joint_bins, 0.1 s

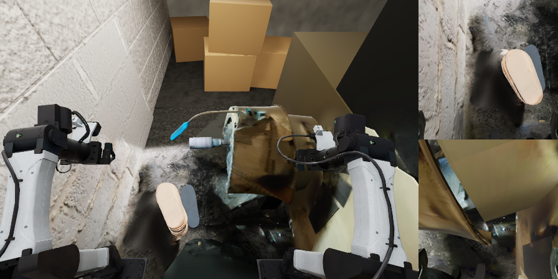R joints -13 78 97 -83 -5 -10, 276 -360 648, 44 -1 -90, -3 -100 0, 98. L joints 14 78 98 -82 6 11, 284 362 655, 48 0 -88, 2 -100 1, 98. Camera -81 0 1170, 66 -2 -75, 0 -100 3

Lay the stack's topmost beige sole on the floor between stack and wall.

128 128 128 128 128 128 255 124 123 117 133 125 123 255
